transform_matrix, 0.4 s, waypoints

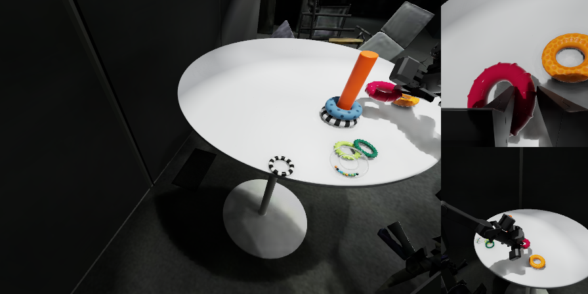R 540 -173 79, 71 -26 -66, -60 -72 -36, 21. Camera 275 527 407, 63 -29 -72, -43 -90 -1
matrix: 0.379 -0.599 0.705 0.540 -0.646 -0.717 -0.262 -0.173 0.662 -0.356 -0.659 0.079; gripper: 0.021

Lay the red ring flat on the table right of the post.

matrix: 0.380 -0.597 0.706 0.546 -0.645 -0.718 -0.261 -0.176 0.663 -0.357 -0.658 0.036; gripper: 0.014
